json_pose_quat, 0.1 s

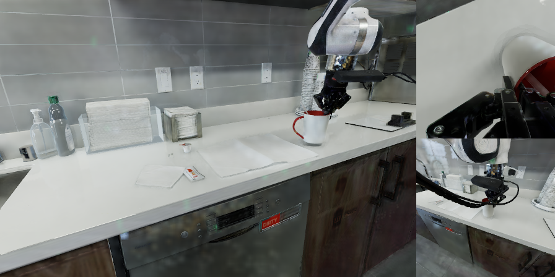R 594 -329 106, 14 0 -99, 33 94 4, 6. Camera 39 387 293, 88 -36 -30, -39 -92 -5
{"arm": {"position": [0.594, -0.329, 0.106], "rotation": [0.068, 0.171, 0.983, 0.011], "gripper": 0.006}}

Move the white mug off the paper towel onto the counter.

{"arm": {"position": [0.597, -0.335, 0.097], "rotation": [0.076, 0.162, 0.984, 0.012], "gripper": 0.000}}
